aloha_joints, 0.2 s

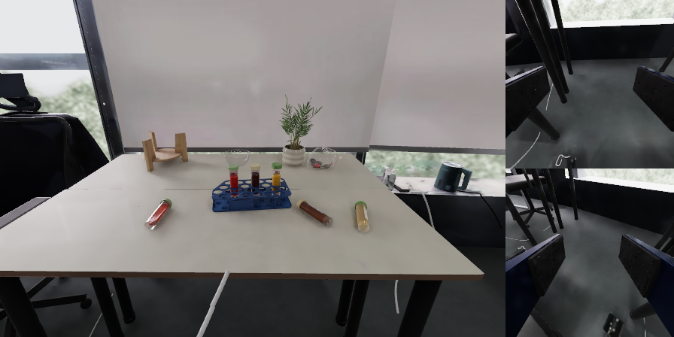R joints -136 44 103 -141 56 25 -17, 389 -239 -184, 75 53 -41, 57 -82 0, 56. L joints -44 -88 108 -144 33 33 -21, 451 395 -171, 93 -1 -36, -2 -100 -3, 86. Torso joints 243. Base. Head 0 23. Camera 106 -1 402, 93 0 -37, 0 -100 0
[-0.776, -1.537, 1.885, -2.510, 0.569, 0.568, -0.362, 1.00, -2.375, 0.774, 1.790, -2.467, 0.977, 0.444, -0.304, 0.65, 0.243, 0.000, 0.000, 0.000, 0.000, 0.395]

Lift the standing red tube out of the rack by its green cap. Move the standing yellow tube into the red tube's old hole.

[-0.776, -1.537, 1.885, -2.510, 0.569, 0.568, -0.362, 1.00, -2.375, 0.774, 1.790, -2.467, 0.977, 0.444, -0.304, 0.65, 0.257, 0.000, 0.000, -0.001, 0.000, 0.395]
